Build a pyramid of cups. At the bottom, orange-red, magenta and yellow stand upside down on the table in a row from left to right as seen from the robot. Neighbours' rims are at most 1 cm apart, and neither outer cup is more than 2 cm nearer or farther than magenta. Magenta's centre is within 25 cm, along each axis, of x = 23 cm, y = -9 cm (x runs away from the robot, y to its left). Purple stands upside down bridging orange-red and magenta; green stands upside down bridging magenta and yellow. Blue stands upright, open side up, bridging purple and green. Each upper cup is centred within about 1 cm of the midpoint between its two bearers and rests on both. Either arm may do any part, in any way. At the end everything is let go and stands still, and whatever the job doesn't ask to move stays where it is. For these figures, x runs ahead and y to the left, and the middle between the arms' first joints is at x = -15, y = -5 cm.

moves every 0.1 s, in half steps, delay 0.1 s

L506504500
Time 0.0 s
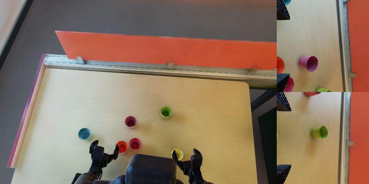C565 R565822310489557581599504511106e580751180 L458823318518558579598499478105e432755191

L510506501498502500500
L526514502496506502500e457510523
L538518503496508502500e448514532
L550522503494514502500
L552524502492514505500
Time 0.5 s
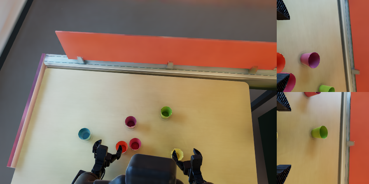C565 R565822310489557581599504511106e580751180 L465827319522561576596500473105e427758195

L552522504492514505500
L554522504490514503500e481534543
L552522504492514505493e483534547
L552520504492516505493
L550522503492514505490
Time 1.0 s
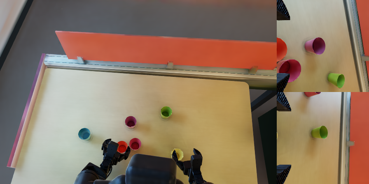C565 R565822310489557581599504511106e580751180 L477833319528568568592502461101e424766205

L547518507492514505493
L544518503492514505500
L540516505492516505500
L536518504492516505500
L532516506492514505500
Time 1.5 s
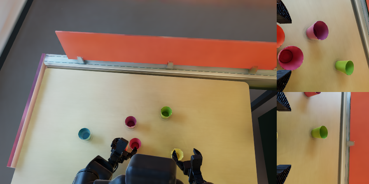C565 R565822310489557581599504511106e580751180 L487838320533574559586502450095e425773216

L530516502492514505500
L526514504492514505500
L522516503490514505500
L520514505492514505500
L512508503496510502500
